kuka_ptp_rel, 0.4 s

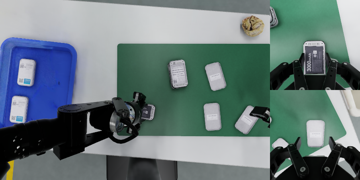R joints 47 -54 -13 75 -34 19 -25, 231 -405 74, 0 0 -100, -53 -85 0, 74. L joints -57 -3 23 -66 -48 24 13, 233 3 29, -5 -37 -93, -99 15 -1, 56. Camera 307 31 695, 1 1 -100, 4 -100 -1

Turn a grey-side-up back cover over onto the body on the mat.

R: GRIP(74.4)
L: PTP_REL {A1 -2.35, A2 4.35, A3 -0.53, A4 -6.68, A5 -0.66, A6 1.67, A7 -0.95}
L: GRIP(55.6)
